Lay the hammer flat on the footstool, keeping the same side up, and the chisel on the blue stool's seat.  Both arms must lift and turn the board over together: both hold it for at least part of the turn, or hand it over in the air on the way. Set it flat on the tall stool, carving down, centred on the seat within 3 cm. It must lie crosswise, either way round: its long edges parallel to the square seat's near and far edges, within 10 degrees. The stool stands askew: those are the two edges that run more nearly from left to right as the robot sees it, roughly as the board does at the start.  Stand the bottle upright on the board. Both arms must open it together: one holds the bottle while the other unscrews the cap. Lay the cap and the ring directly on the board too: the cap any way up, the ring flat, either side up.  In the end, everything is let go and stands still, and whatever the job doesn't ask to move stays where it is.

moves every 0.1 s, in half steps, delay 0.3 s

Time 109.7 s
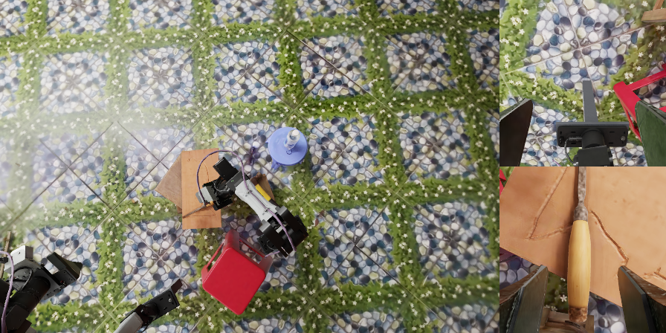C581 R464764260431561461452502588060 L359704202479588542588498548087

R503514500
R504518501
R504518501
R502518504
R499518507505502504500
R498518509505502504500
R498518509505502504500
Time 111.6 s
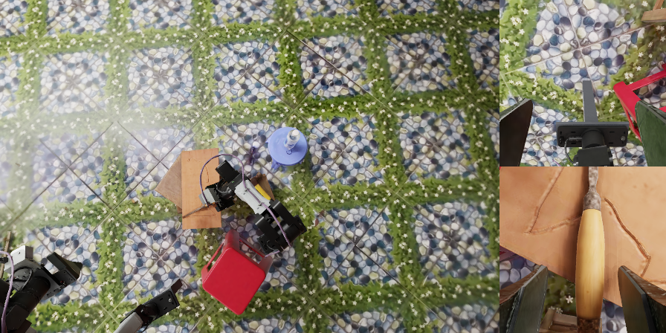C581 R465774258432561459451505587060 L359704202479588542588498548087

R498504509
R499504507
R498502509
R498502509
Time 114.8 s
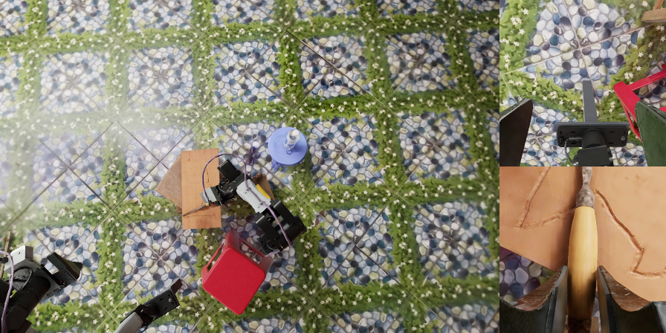C581 R466774261430561463455502589024 L359705202479588542588498548087

R562488522495534496490
R561490524495534496490
R566488530497536497490
R559488532500534497490
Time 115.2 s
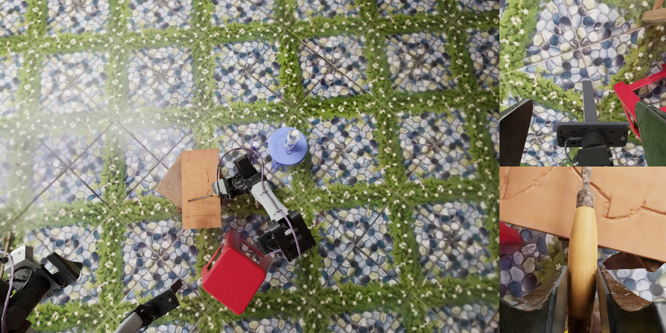C581 R478768270422560481477500597024 L359705202479588542588498548087

R563488533500534497490
R564488532500536497490
R557490528500532497490
R562490532500536497490
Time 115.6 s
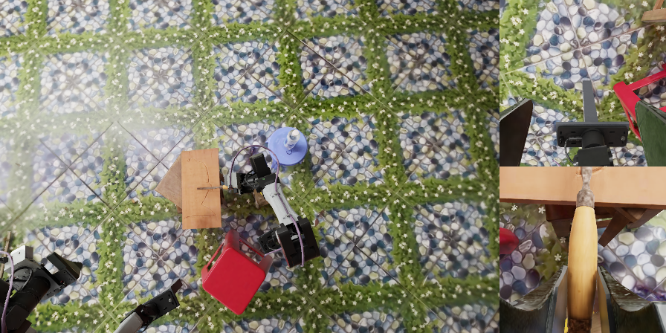C581 R487767274420560494493501600024 L359705202479588542588498548087

R565492535500538497490
R559494532500534497490
R558506537500534497490
R557518541503536497490
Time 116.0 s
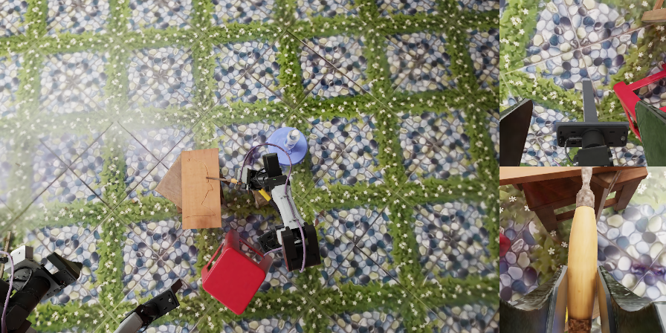C581 R498767280420560510514502599024 L359705202479588542588498548087

R551520539503534497490
R547532543504534495490
R545542552505536497490
R547550553505536497490
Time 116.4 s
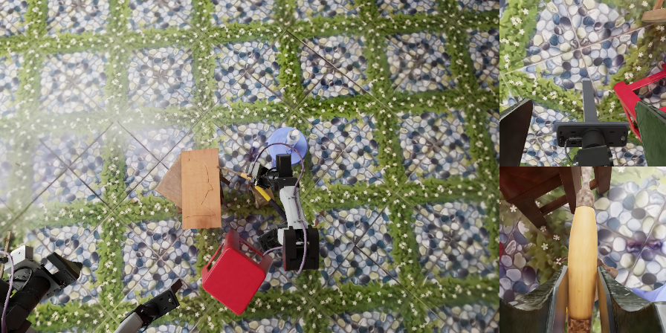C581 R508769284424560523532504595024 L359705202479588542588498548087

R550552559505538497490
R553548568509540495490
R550544569511538496490
R551546570512540494490
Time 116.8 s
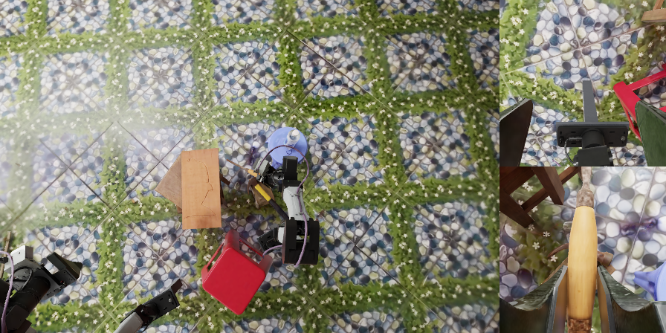C581 R513777287428561532545506589024 L359705202479588542588498548087

R556546574512542494490
R554540573513540493490
R558542575513542493490
R558542575515542494490
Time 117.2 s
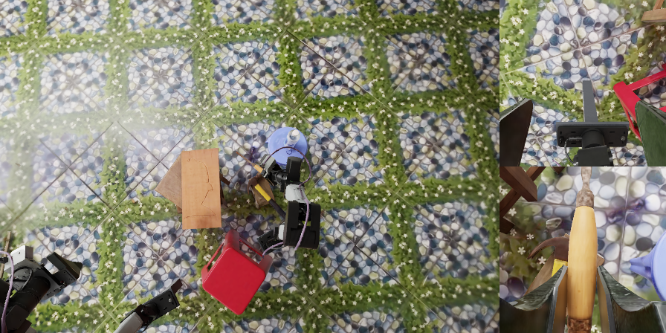C581 R521788293436562545562508578024 L359705202479588542588498548087

R559544574515542494490
R559546574515542494490
R559544579516542493490
R561544583518544491490
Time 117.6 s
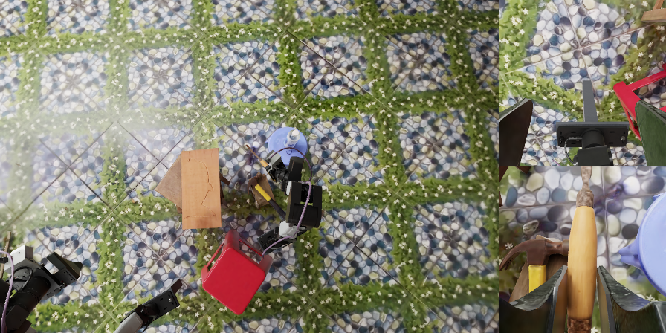C581 R527797299445563554574508567024 L359705202479588542588498548087

R551518580520534491490
R554516585522534489490
R557522588520536491490
R563544587518542491490
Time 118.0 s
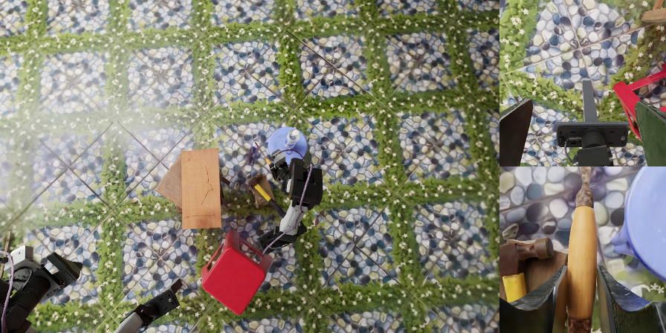C581 R532809302455566560584509553024 L359705202479588542588498548087

R553530568515534491490
R551524564516532493490
R549520566518530491490
R550528569516530493490
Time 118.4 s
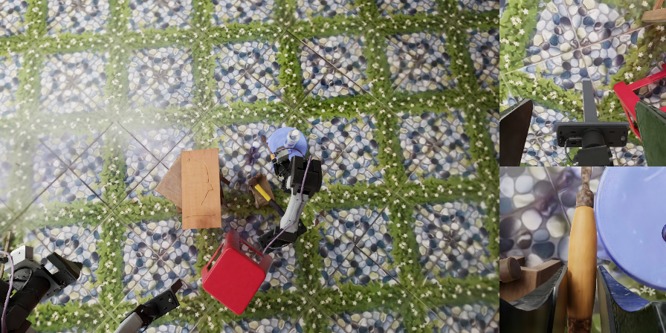C581 R538819309466566567592507539024 L359705202479588542588498548087

R543520555513528493490
R536514547513522493490
R532510544515518491490
R528510541513514493490
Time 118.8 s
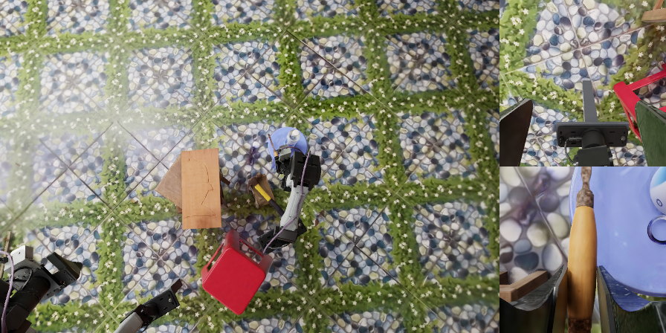C581 R541824313473565571595506531024 L359705202479588542588498548087

R525508536513514493490
R523502535513512493490
R523502535513512493490
R521502535513510493490
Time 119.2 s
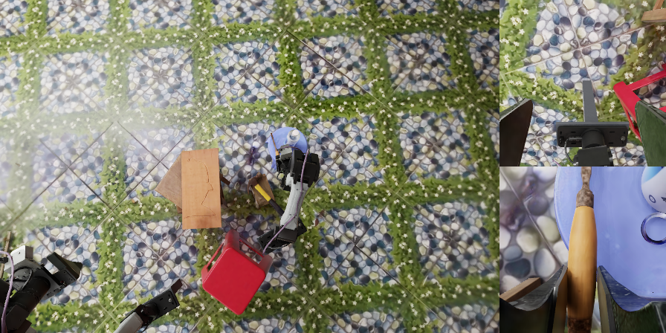C581 R543829315477565572596506526024 L359705202479588542588498548087

R521504535513510493490
R520500532513508493490
R519496531513508493490
R519490531513508493490
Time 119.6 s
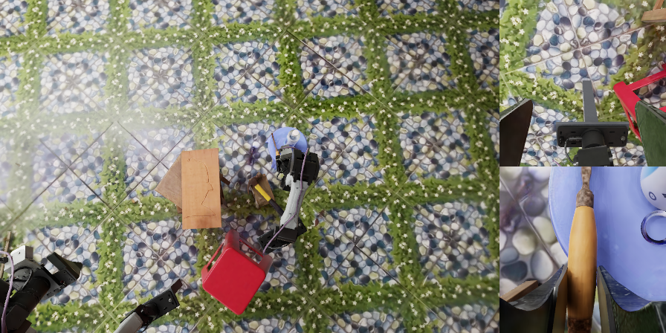C581 R544831315478565573597505525024 L359705202479588542588498548087

R519488531513508493490
R519488531512508494490
R519488531511508493490
R519490528511508493490
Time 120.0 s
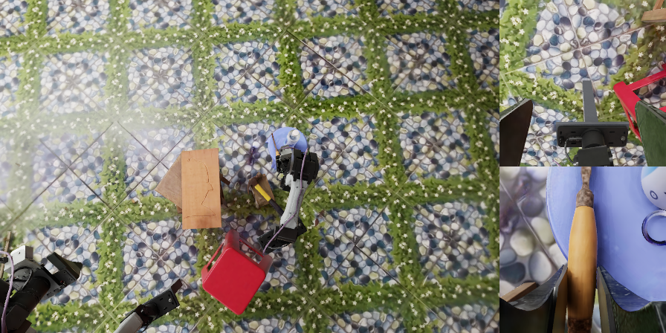C581 R544832315478565573597505525024 L359705202479588542588498548087

R519490528511508493490
R519490528511508493490
R519490528511508493490
R519490528511508493490
R519490528511508493490
R515490525509508495490
R510492516508506496490
R505496507
R502498504
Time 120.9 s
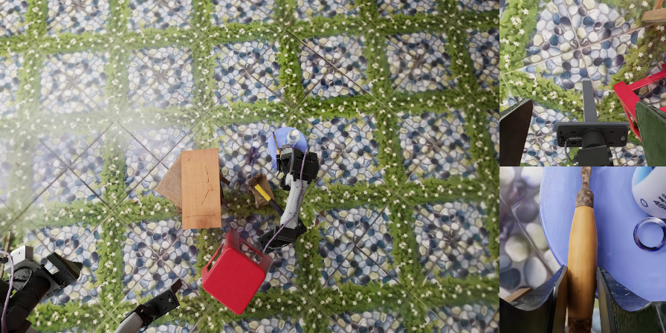C581 R545832317480563575597503523024 L359705202479588542588498548087

hold
R500502503
R499508502
R499512502
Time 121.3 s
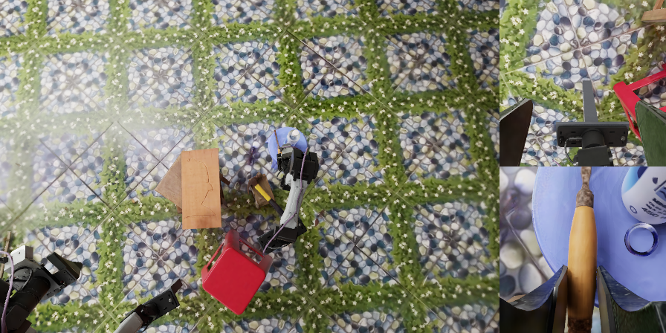C581 R546831319482562577598501521024 L359705202479588542588498548087

R500512503
R499510504
R501508506
R501510506
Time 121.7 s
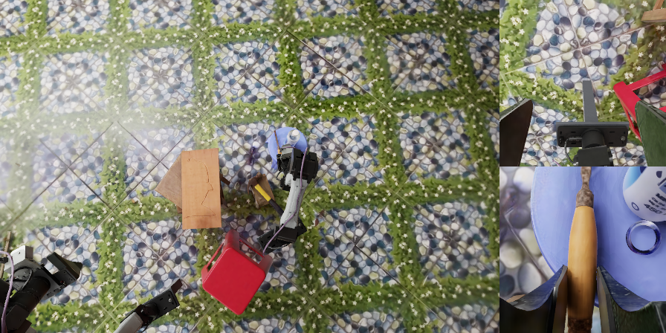C581 R546833318482562576598502521024 L359705202479588542588498548087

R499512504
R499514502
R500518497
R498522493
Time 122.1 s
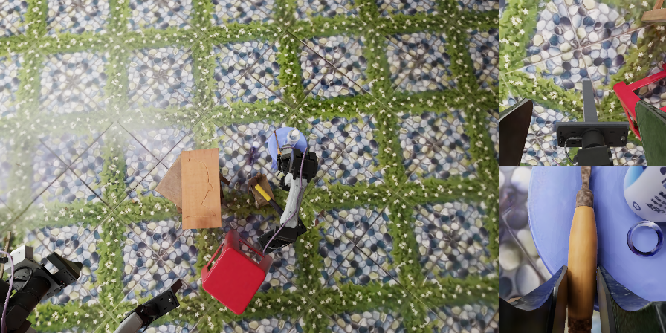C581 R546834319483561578598501521024 L359705202479588542588498548087

R500500500500500500490
R500500500500500500490
hold
hold
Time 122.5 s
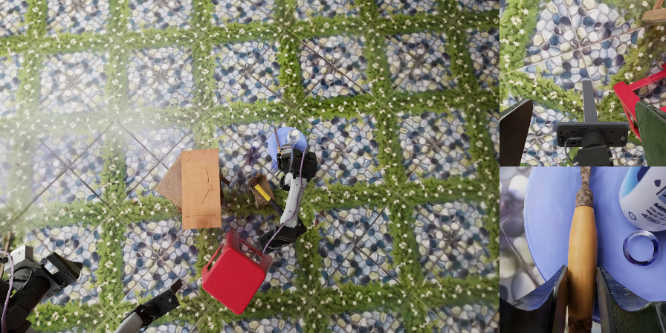C581 R547834321483558580598500521024 L359705202479588542588498548087

R500498497497500500514
R500492497
R500488497499500502506
R500484497499500502494
R500474497497500500504
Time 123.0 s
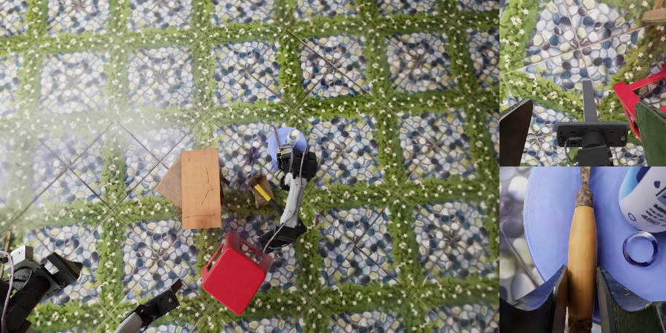C581 R547834321483558580598500521036 L359705202479588542588498548087

R498466499500500500507
R490448500497498503505
R481440498495498506500
R451426491487494516500
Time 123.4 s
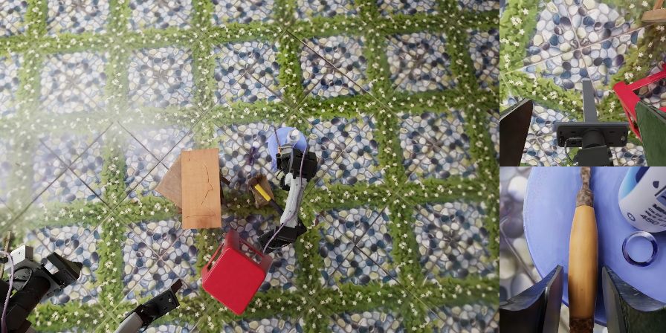C581 R547833321483558580598500521038 L359705202479588542588498548087

R424418482481488526500
R389418469471482536507
R369422458466480542507
R359428445459478547509
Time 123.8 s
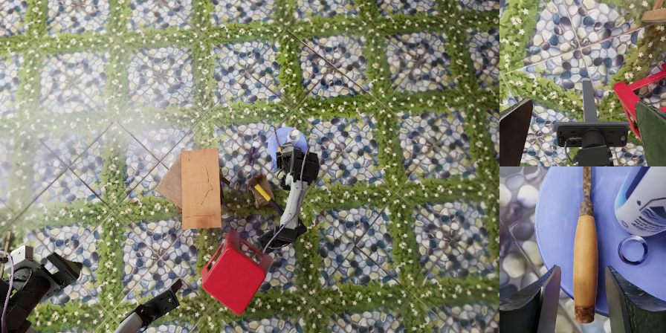C581 R545825321482558579598503521038 L359705202479588542588498548087

R358434434454478550505
R360436428453480552507
R360432425451480551500
R359428427451478551506
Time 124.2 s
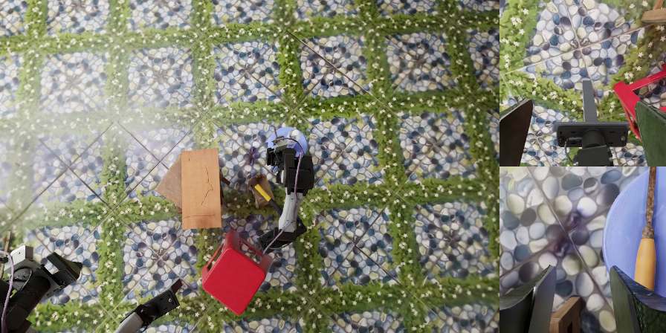C581 R528810321465560572594521529048 L359705202479588542588498548087

R361422431451478551500
R364416439454478550506
R368410444457478550500
R387418449457478550507
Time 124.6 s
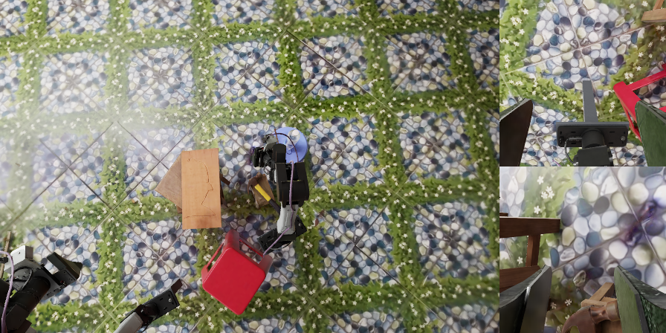C581 R508800314445561557583546532055 L359705202479588542588498548087

R404426456457478550505
R434440464458478551508
R452454467460476550505
R465472464457472550508
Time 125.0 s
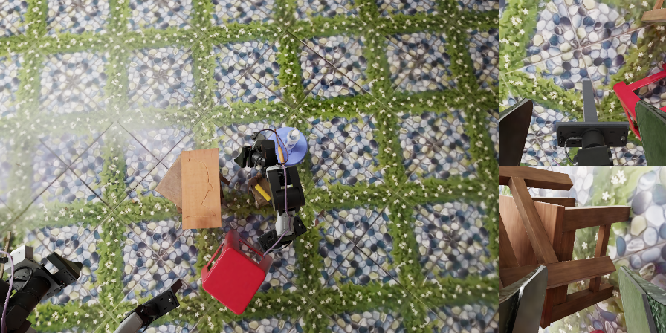C581 R490789309427555541567568529062 L359705202479588542588498548087

R473482463455470549505
R480478468457472550508
R481472472460472550505
R481468472463470552508
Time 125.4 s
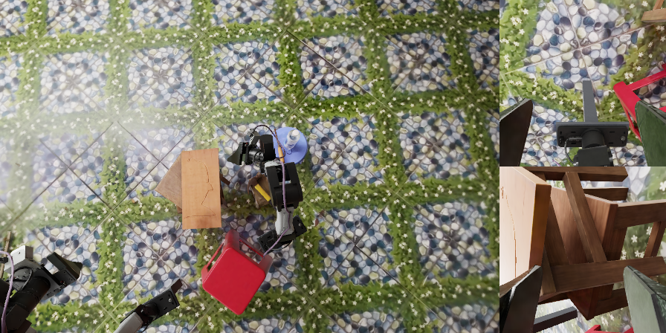C581 R482784308412540525545587521073 L359705202479588542588498548087

R483464476466470552505
R476464478471474546506
R470464480476476539500
R451466484484480529500
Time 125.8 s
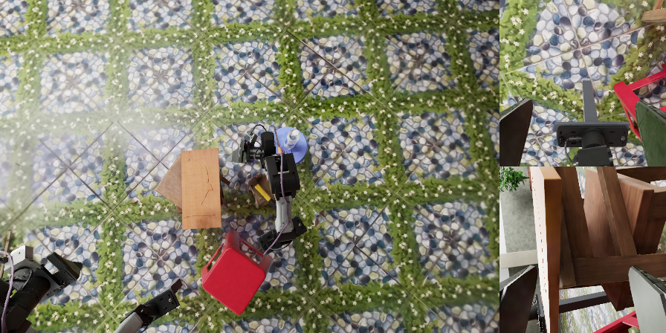C581 R480783306403522511523597507082 L359705202479588542588498548087

R435468485492482519500
R423470484497484513500
R426476489499490507500
R445488494497496503500
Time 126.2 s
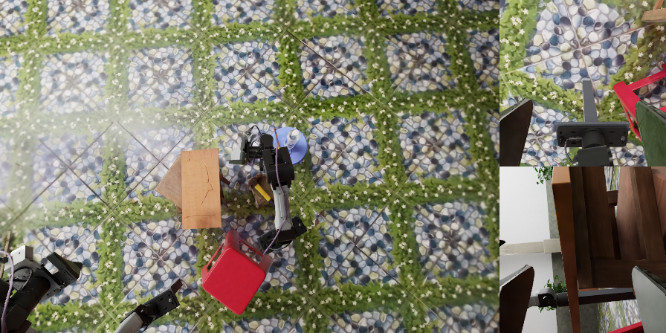C581 R474782306400508504507600498085 L359705202479588542588498548087

R456494500
R462498503493502499500
R465500502493502499500
R466502501494502498500
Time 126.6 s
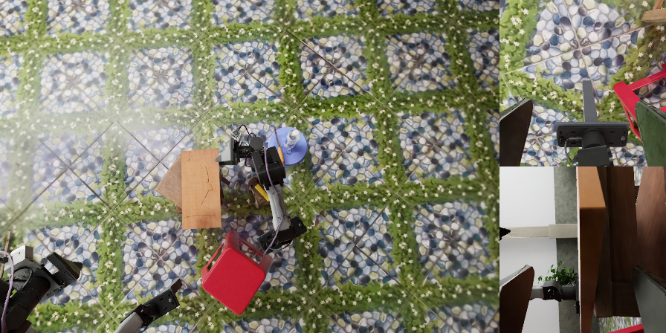C581 R465778304400504498504600500085 L359705202479588542588498548087

R472504500
R474504500
R474502500
R474500500
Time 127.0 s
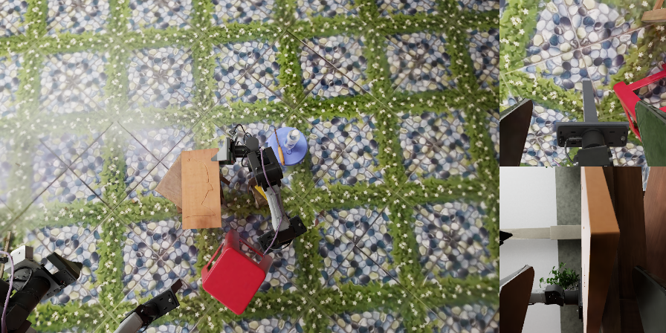C581 R461777304400504498504600500085 L359705202479588542588498548087

R474498500
R480500502494500498500
R486500501494500498500
R489500501494500498500
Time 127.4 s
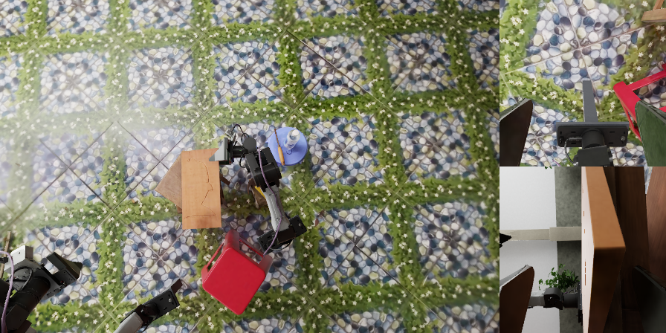C581 R459777304400504499504600500085 L359705202479588542588498548087

R490502500494500498500
R490502500494500498500
R490502500494500498500
R490502500494500498500
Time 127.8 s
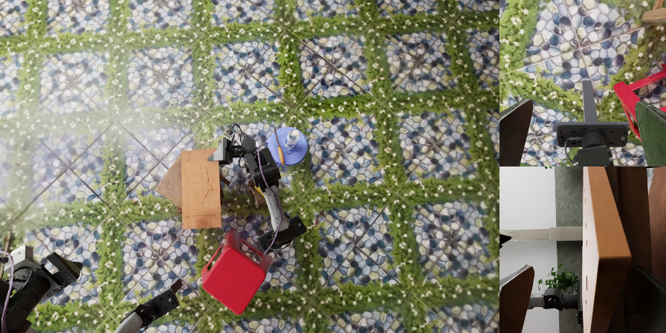C581 R458777304400504499504600500085 L359705202479588542588498548087

R490502500494500498500
R491502498494500498500
R493502499
R497502500
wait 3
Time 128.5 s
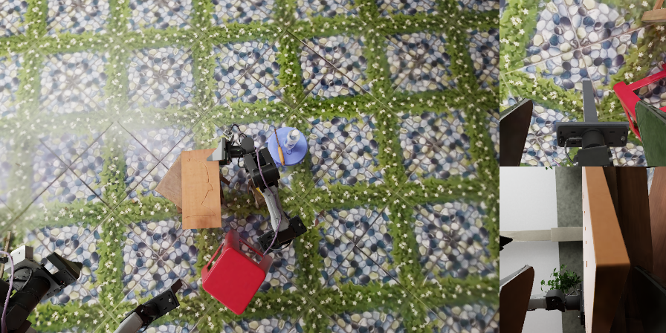C581 R457777304400504499504600498085 L359705202479588542588498548087

R500500500498500499460
R500500500500500500460
R500500500500500500460
R500498500500500500460
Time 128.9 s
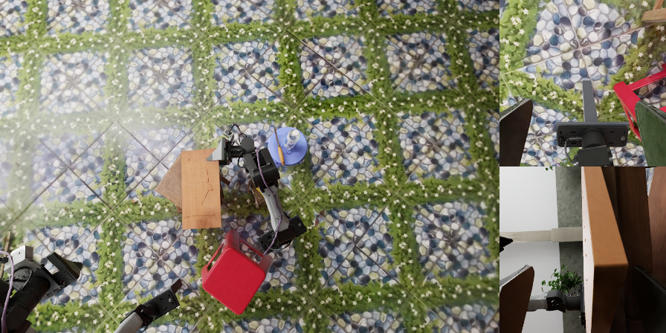C581 R457777304400504499504600497070 L359705202479588542588498548087

R500498500500500500461
R500496500502500501480
R500496500502500501485
R500496500502500501485
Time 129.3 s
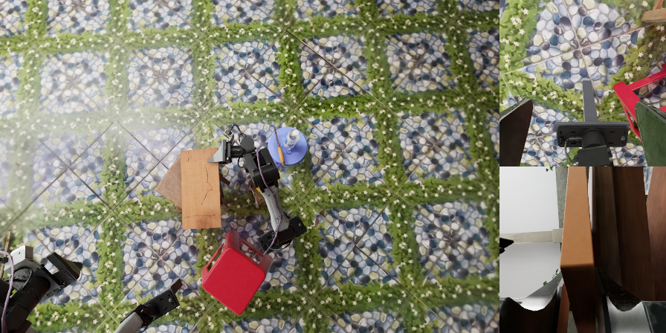C581 R457777304400505499505600497016 L359705202479588542588498548087

R500496500502500501485
R500470497506500502490
R499442494512502502490
R499402494522504502490
R499360494532504502490
R498324496542504506490
R500314490543504504490
